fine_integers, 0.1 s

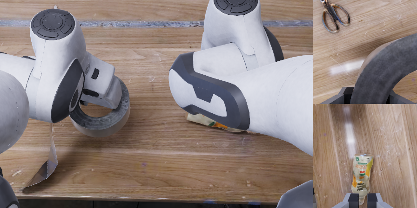R 503 -129 200, 2 -2 -100, 98 -18 3, 10. L 471 170 170, 1 2 -100, -27 -96 -3, 28. Camera 18 -6 1127, 42 1 -91, 1 -100 0
50293,-12869,20019,23874,19973,109,953,47084,17013,17042,-30863,4300,-147,2808

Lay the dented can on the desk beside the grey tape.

49619,-14474,17107,24256,19727,76,5213,46959,16993,17039,-30893,4340,-100,2100
